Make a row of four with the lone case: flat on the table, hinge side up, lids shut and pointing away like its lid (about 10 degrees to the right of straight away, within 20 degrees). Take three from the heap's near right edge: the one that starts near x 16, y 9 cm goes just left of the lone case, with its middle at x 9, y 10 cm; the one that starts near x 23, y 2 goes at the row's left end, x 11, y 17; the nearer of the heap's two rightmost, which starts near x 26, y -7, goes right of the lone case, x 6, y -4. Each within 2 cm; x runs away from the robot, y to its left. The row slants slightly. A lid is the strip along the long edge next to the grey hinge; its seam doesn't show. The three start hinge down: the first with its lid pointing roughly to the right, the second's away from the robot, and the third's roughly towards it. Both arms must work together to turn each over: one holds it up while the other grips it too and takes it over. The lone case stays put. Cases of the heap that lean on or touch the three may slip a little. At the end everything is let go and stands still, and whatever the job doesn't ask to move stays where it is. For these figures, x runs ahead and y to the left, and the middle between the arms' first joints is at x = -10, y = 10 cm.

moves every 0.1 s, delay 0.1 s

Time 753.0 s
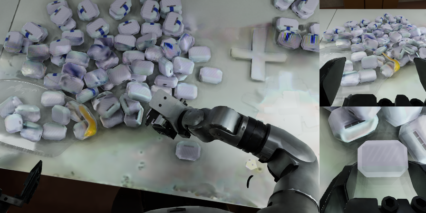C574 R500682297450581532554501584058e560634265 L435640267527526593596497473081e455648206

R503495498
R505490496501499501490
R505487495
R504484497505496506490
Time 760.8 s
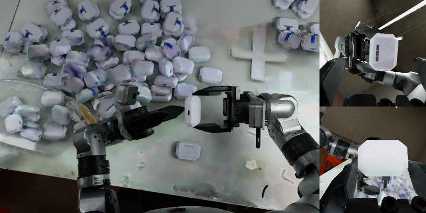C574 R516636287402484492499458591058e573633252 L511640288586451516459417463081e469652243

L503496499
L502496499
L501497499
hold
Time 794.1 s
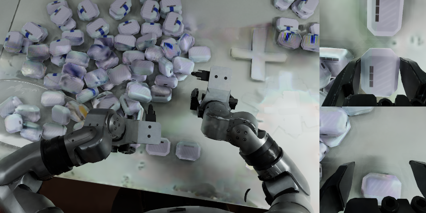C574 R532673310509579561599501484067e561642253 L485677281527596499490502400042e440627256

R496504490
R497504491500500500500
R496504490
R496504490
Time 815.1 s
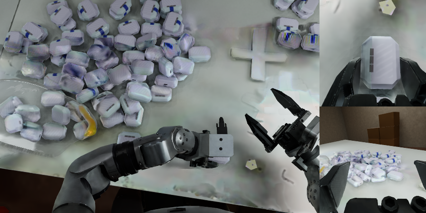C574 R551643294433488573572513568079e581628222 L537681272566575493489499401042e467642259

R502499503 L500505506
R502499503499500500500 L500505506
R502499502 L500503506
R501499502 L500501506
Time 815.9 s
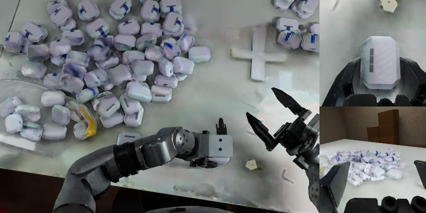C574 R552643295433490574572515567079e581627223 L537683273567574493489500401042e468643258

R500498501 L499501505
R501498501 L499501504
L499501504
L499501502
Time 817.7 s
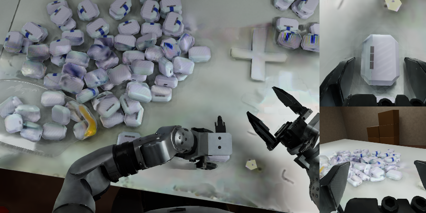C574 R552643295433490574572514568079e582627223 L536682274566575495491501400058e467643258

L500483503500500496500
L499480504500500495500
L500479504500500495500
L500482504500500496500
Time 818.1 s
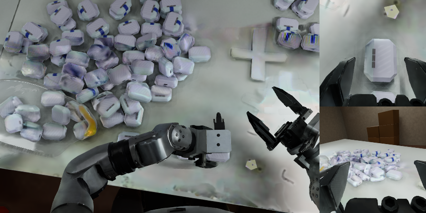C574 R552643295433490574572514568079e582627223 L536677275569572495492501400058e466642259

L498484506500501495500
L496486509500501494500
L496484510500501493500
L496483511500500492500
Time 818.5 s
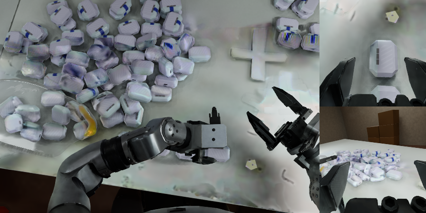C574 R552643295433490574572514568079e582627223 L534673276572569494491500400058e463641260

L495483512500500493500
L496483511500500493500
L496484510500500493500
L495484512500500493500
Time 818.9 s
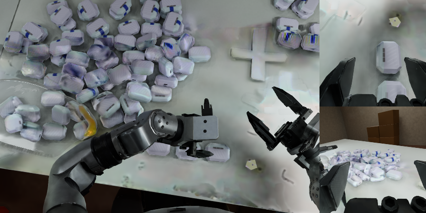C574 R552643295433490574572514568079e582627223 L532669280577564493491500400058e460640260

L494484512500500493500
L494484512499500493500
L495485511500500493500
L498489508500500495500
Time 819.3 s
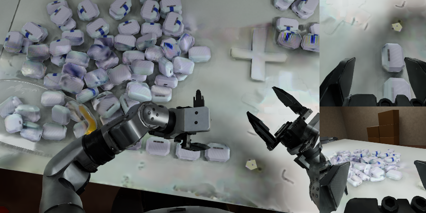C574 R552643295433490574572514568079e582627223 L530665283581558493491500400058e457639259

L500492505
L500495503
L501496502
L501496502
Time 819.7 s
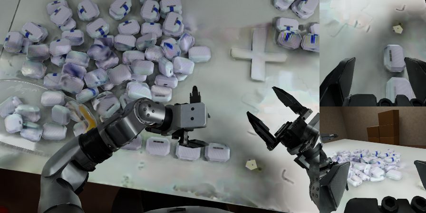C574 R552643295433490574572514568079e582627223 L529664284583556493491500400058e457638259

L501496502
L501496502
L501497502
L500499501
hold
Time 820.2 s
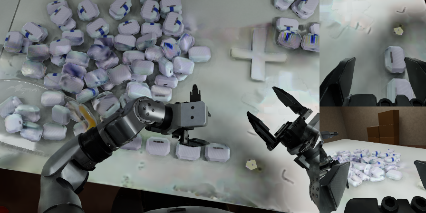C574 R552643295433490574572514568079e582627223 L529663284583555493491501400058e457638260

hold
hold
hold
hold
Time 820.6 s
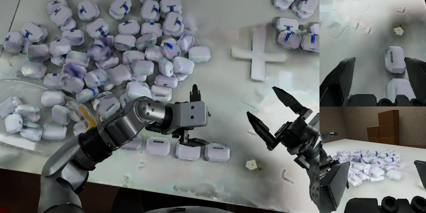C574 R552643295433490574572514568079e582627223 L529663284583555493491501400058e457638260

hold
hold
hold
hold
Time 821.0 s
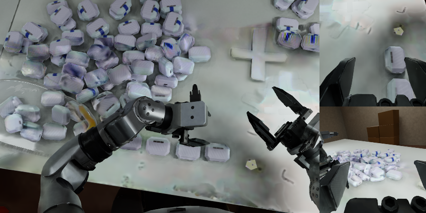C574 R552643295433490574572514568079e582627223 L529663284583555493491501400058e457638260

hold
hold
hold
hold
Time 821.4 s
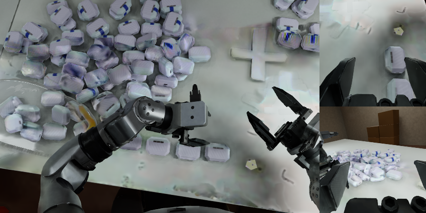C574 R552643295433490574572514568079e582627223 L529663284583555493491501400058e457638260

done
